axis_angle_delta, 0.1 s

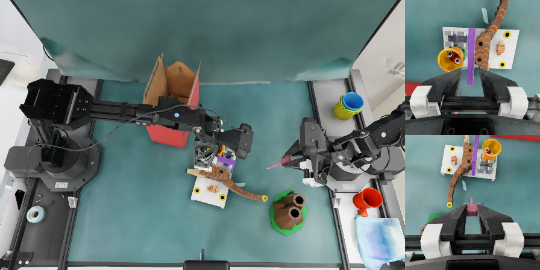R -59 -227 207, 9 61 -79, 99 -13 1, 15. L -17 -24 154, -2 -18 -98, -97 23 -3, 29. Camera -304 -1 906, 42 1 -91, 0 -100 -1

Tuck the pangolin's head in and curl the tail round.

right position: -0.8 2.5 -0.1; rotation: -0.90 -0.38 0.20 5.4; gripper: 0.0
left position: -0.6 2.8 1.5; rotation: -1.00 -0.05 0.08 12.5; gripper: 3.0
